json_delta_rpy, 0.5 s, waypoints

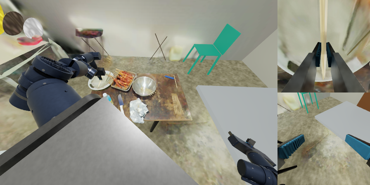R 647 -398 136, 76 2 -65, 2 -100 -1, 92. L 376 860 38, 2 3 -100, 63 -78 -1, 11. Base. Head 41 56. Camera 133 54 809, 42 37 -83, 66 -75 0

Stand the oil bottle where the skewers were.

{"right": {"position": {"x": 0.4, "y": 0.1, "z": 0.0}, "rotation": {"roll": 0.1, "pitch": -0.2, "yaw": -0.1}}, "left": {"position": {"x": 4.2, "y": -1.4, "z": -6.4}, "rotation": {"roll": -0.2, "pitch": -0.4, "yaw": -0.1}, "grip": 0.30}, "head": {"pan": -0.1, "tilt": -0.1}}
